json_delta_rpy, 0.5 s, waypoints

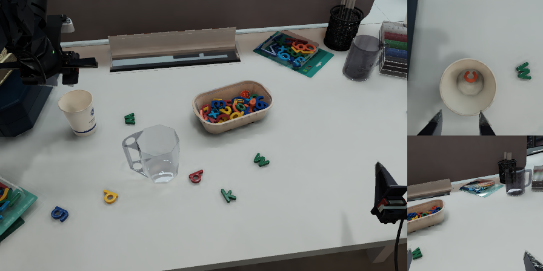R 242 -304 164, 100 0 -7, -1 -98 -19, 88. L 537 251 158, 47 -4 -88, -10 -100 0, 26. Camera -52 50 622, 66 -9 -74, -13 -99 0

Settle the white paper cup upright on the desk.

{"done": true}
